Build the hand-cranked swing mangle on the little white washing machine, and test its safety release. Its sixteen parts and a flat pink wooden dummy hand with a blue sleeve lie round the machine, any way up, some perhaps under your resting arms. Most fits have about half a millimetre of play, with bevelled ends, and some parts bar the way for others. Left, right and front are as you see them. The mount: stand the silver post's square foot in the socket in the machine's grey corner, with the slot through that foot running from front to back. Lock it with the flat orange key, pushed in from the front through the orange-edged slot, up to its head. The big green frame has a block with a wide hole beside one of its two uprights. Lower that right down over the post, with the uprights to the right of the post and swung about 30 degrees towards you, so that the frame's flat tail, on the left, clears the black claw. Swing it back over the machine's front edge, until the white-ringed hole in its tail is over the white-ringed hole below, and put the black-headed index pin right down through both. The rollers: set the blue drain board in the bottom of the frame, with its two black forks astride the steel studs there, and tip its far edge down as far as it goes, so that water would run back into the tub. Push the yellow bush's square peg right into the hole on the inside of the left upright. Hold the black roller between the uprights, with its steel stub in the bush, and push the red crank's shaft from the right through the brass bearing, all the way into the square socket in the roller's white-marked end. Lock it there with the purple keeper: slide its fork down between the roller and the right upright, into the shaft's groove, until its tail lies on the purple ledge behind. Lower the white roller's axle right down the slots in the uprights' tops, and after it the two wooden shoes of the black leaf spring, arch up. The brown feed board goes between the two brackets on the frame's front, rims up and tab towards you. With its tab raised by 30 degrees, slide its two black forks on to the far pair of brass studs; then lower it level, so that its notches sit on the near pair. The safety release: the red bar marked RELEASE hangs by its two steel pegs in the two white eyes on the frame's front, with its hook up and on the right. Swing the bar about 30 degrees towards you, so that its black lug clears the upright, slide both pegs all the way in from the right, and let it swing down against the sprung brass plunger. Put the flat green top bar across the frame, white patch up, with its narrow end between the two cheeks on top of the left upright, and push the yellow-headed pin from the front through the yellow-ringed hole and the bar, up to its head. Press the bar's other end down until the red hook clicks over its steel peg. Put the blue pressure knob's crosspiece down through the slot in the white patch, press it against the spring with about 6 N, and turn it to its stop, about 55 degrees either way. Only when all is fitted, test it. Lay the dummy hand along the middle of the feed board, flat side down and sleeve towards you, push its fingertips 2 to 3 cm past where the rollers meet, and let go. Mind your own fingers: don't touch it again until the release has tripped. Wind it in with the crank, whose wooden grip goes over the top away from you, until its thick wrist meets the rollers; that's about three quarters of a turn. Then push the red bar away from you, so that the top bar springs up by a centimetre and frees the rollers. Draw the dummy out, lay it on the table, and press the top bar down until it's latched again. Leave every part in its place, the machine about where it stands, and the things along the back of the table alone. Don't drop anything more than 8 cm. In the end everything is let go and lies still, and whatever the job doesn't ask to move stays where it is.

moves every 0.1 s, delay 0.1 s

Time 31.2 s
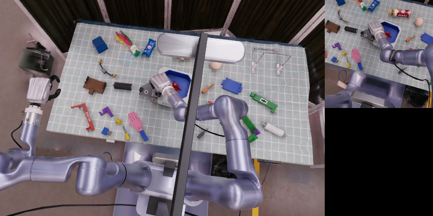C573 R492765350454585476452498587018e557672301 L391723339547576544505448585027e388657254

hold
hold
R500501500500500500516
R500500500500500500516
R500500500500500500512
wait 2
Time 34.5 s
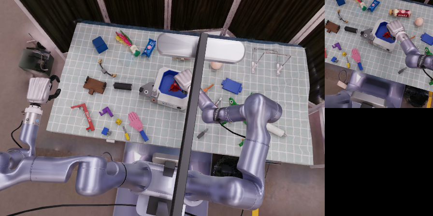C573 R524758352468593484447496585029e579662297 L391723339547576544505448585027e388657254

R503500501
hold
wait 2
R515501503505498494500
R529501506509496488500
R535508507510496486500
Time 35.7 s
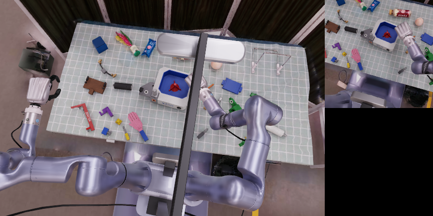C573 R543764357494600503439495579029e582669297 L391723339547576544505448585027e388657254

R522518503506498491500
R524520505509497489500
R522521502507497491500
R516525501505498493500
R513526503504498494500
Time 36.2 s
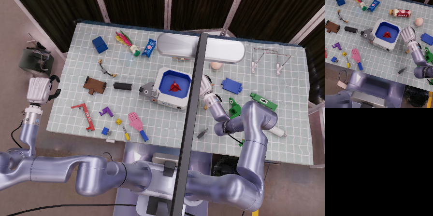C573 R555773359511598515434496575029e583681296 L391723339547576544505448585027e388657254

R510527500502498496500
R506518500502499497500
R503516500
R501515501
R502514501
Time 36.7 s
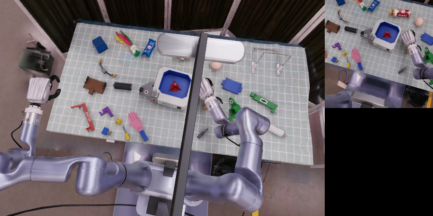C573 R559783361516597520433496574029e582692293 L391723339547576544505448585027e388657254

R501511501
R501509500
R500508500
R500508500
R500508500
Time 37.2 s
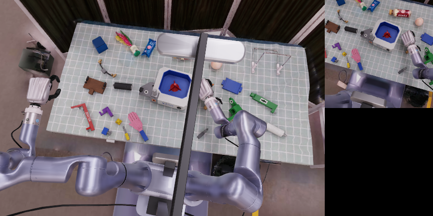C573 R560787362516597520433496574029e581697292 L391723339547576544505448585027e388657254

R501509500
R500506499
R500502499
R500501499500500500467
R499501499500500500467
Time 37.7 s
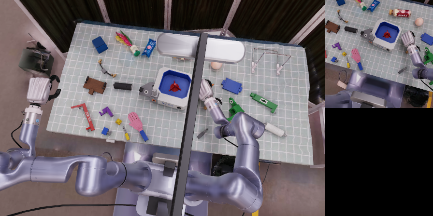C573 R560790362516597520433496574022e581699291 L391723339547576544505448585027e388657254

R499501499500500500489
R499500499500500500489
R500500499500500501489
R500501500
R500500500
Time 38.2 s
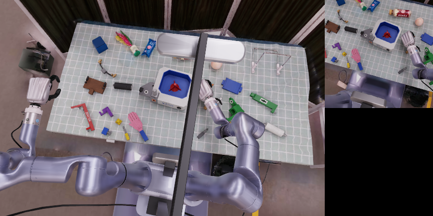C573 R560790362516597520433496574015e581698291 L391723339547576544505448585027e388657254

hold
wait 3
R500487500
R500473500
R492460495501499500490
R484457486500497500490
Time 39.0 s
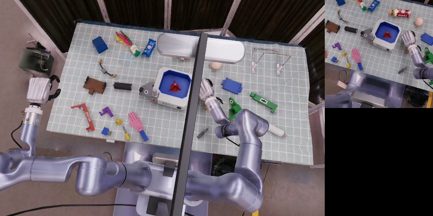C573 R559783360516597519432497574015e582693293 L391723339547576544505448585027e388657254

R477466482500495501490
R477475483500496500490
R475481481499496500490
R484487489500497501490
R484489490500497501490
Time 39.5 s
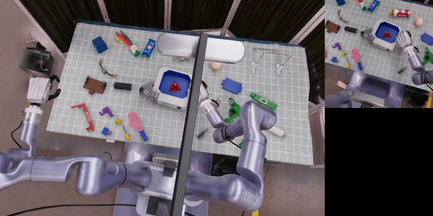C573 R548770351515597519427498568015e582680296 L391723339547576544505448585027e388657254

R479487485500496500490
R471484482500494500490
R483490490500497500490
R482492490500496501490
R476491486500495500490
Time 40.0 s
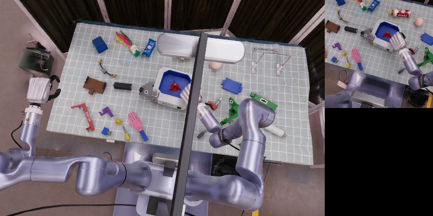C573 R539765344514597520422498563015e580677297 L391723339547576544505448585027e388657254

R468488482500493500490
R480493488499496501490
R481496489499496501490
R474496486500495500490
R465495482500493500490
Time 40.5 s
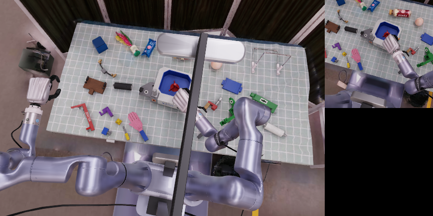C573 R527761338512597521417499556015e575676299 L391723339547576544505448585027e388657254

R479497488500495500490
R479500490500495501490
R473503488500494500490
R465503484500492500490
R478502491500495500490
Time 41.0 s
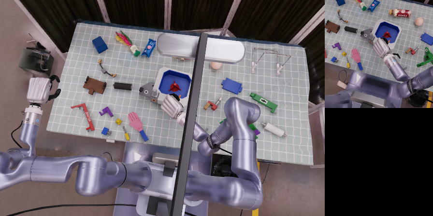C573 R514760331510597522411499547015e568678300 L391723339547576544505448585027e388657254

R479506493500495501490
R474511492500493500490
R466514487500491500490
R478508492501494501490
R480512495500494501490
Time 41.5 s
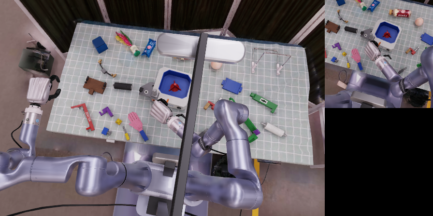C573 R501764326507597523407498536015e561682300 L391723339547576544505448585027e388657254

R476519496501493500490
R473521494501492500490
R481514494500495500490
R488513499500497500490
R489515501500497501490
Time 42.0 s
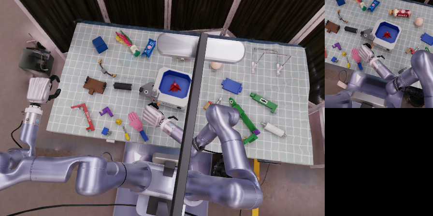C573 R491772324504597525404497527015e555688299 L391723339547576544505448585027e388657254

R491515501501497500490
R493513501501497500490
R494510500
R496508500500498500490
R496507500
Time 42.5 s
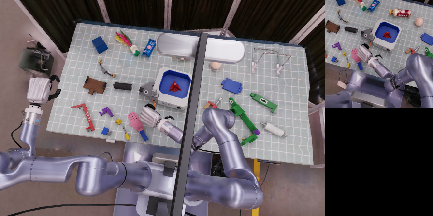C573 R487778325502597526403496523015e553693297 L391723339547576544505448585028e388657254

R496507501
R496507500500499500490
R495506499
R497504500
R499502499
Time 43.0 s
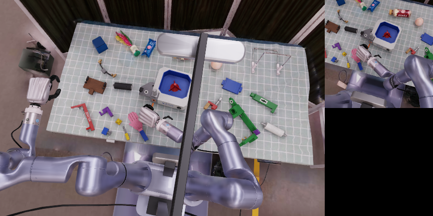C573 R485780326502597526402496521015e552695296 L391723339547576544505448585028e388657254

hold
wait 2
R500501502
R501500505
R502500507
R503500509
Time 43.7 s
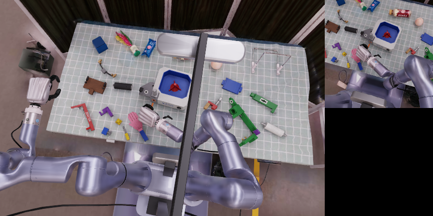C573 R485781326501597525402496521015e552695296 L391723339547576544505448585028e388657254

R503500509
R503500508
R503500507
R503500507
R502500507
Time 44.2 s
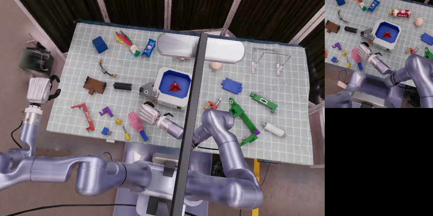C573 R486781330501597525402496521015e553694297 L391723339547576544505448585028e388657254

R502500507
R503499507
R504499509
R504499510
R503498509
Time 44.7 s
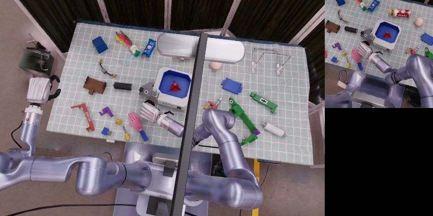C573 R486781332501597524402496520015e554694297 L391723339547576544505448585028e388657254

R503498510
R504497511
R504497510
R500500500500500500490
R500500500
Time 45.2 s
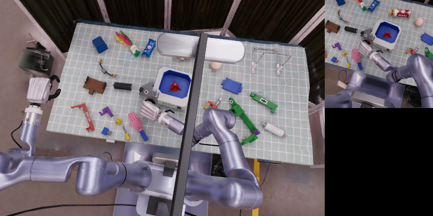C573 R487782333501597524402496520015e554693297 L391723339547576544505448585028e388657254

hold
hold
R501499503
R502499506
R502499506
R502499507
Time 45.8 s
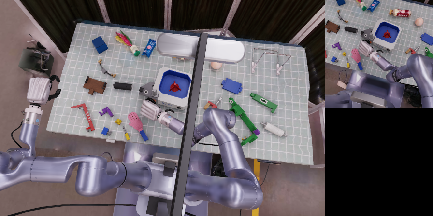C573 R487782334501597524402496520015e554693297 L391723339547576544505448585028e388657254

R502499508
R502499507
R502499506
R503499508
R502499507
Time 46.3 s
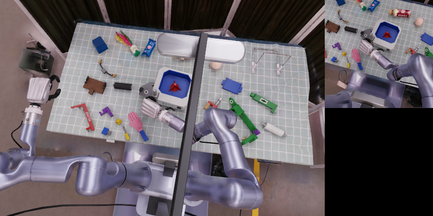C573 R488782337501597524402496520015e555693297 L391723339547576544505448585028e388657254

R502499507502500500490
R502498507
R502498506
R502498507
R503498509
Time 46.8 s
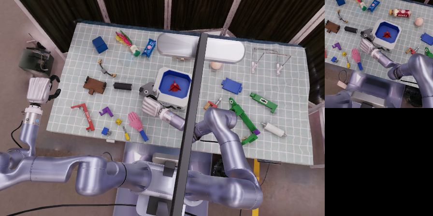C573 R488782339501597524402496520015e555693297 L391723339547576544505448585028e388657254

R503498508
R500500500500500500490
hold
hold
hold
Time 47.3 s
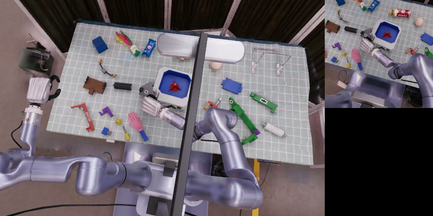C573 R488782339501597524402496520015e555693297 L391723339547576544505448585028e388657254

hold
R501500504
R502499506501501499490
R500500500500500500490
hold
hold
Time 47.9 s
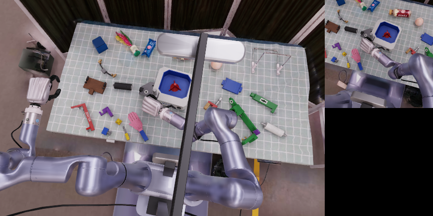C573 R488782339501597524402496520015e555693297 L391723339547576544505448585028e388657254

hold
hold
R500498499502500499490
R500496498503501498490
R499496498
R498496500
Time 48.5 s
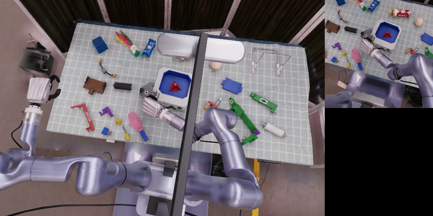C573 R489782338503597525402498520015e555693297 L391723339547576544505448585028e388657254

R498496501
R498496502
R498496502
R498496502
R498496502
R498496502
R498497504
R499497507
R500497509
R500500500500500500490
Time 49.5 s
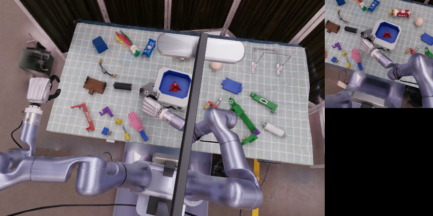C573 R489782339503597525402497521015e555693297 L391723339547576544505448585028e388657254

R500500500
hold
hold
hold
R500500501500500500516
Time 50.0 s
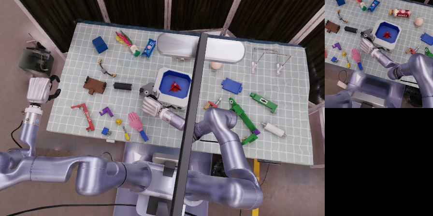C573 R489782339503597525402497521015e555693297 L391723339547576544505448585028e388657254

R500500501500500500516
R500500500500500500511
hold
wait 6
R501490500
R502480500
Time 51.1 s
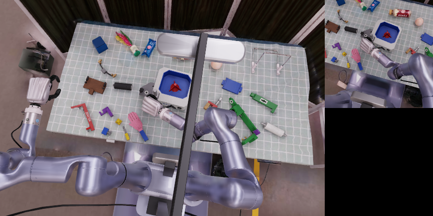C573 R489781339503597525402497521019e555692298 L391723339547576544505448585028e388657254

R499475492502499499484
R496476482503498498484
R491497474503498498500
R489516475503499498505
R489526472502499498500
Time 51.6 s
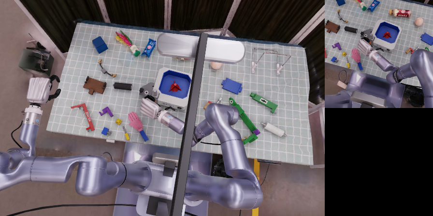C573 R487773334504595532402498519004e554687299 L391723339547576544505448585028e388657254

R493519480
R497518489500500499500
R499518496
R499519497501500499500
R499513496
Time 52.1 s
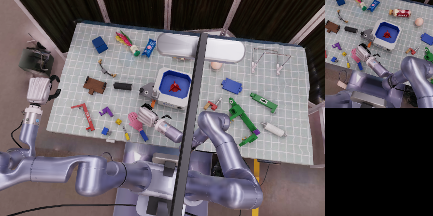C573 R484781328506594535402499519004e550697295 L391723339547576544505448585028e388657254

R500507499
R502503504
R503503506
R503503506
R503502505e508501501
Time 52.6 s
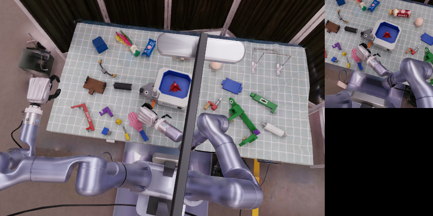C573 R484783330506593535402499519004e550699294 L391723339547576544505448585028e388657254

R503502505e509501501
R503502504
R502503501
R501503499
R501503498
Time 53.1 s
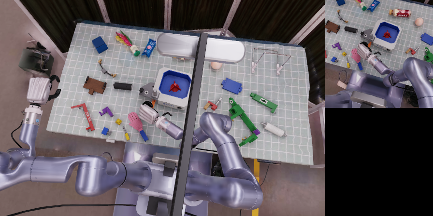C573 R485783332506593536402499519004e552699295 L391723339547576544505448585028e388657254

R500503497
R500503498
R500503498
R501503498
R500503497
R500503497
R500503497
R500503497
R500503497
R501502498
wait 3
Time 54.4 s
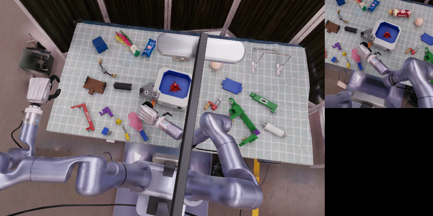C573 R485783332506593535402499518004e552699295 L391723339547576544505448585028e388657254

R501500502
R501500504
R502500505
R502500505
R502500505
R502499506
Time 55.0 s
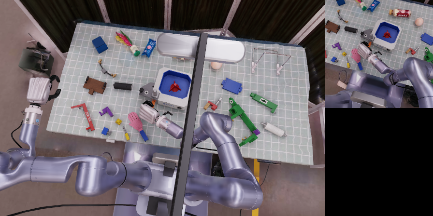C573 R486784333506594535402499518004e552699295 L391723339547576544505448585028e388657254

R502499506
R502500506
R502500505
R502500506
R502499505
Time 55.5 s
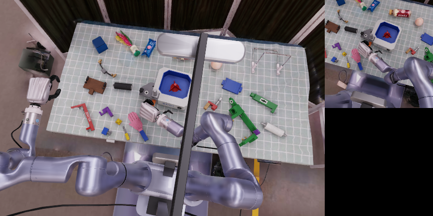C573 R486784335506594534402499518004e553698295 L391723339547576544505448585028e388657254

R503499505
R503499505
R502499505
R502499505
R500500500500500500500
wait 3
R497499486
R493498472501501499500
R490499472
R507494485499502501530
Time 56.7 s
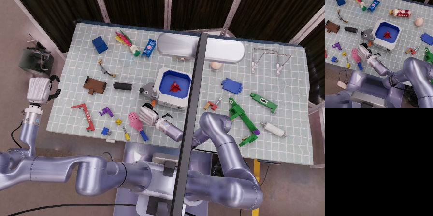C573 R485784329507593536402501518004e552699295 L391723339547576544505448585028e388657254

R525487494500504501530
R526488498500504500516
R527488501501504500505
R531487503501504500500e525493503
R535487505500505500500e528491503
